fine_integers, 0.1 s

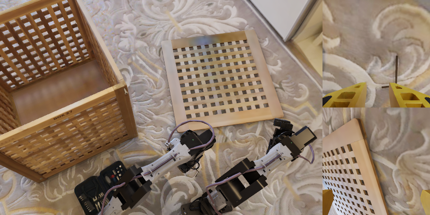R 197 -560 132, 54 -23 -81, -73 34 -59, 94. L 181 -189 68, -2 4 -100, 50 -87 -4, 22. Camera -83 -23 1293, 40 -9 -91, -23 -97 0
19700,-55977,13167,-14603,22661,-7292,9399,18079,-18898,6845,-29957,-7985,176,2249

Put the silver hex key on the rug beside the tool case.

19690,-56000,13144,-14603,22676,-7291,9393,18055,-18658,8744,-30219,-8054,93,2246
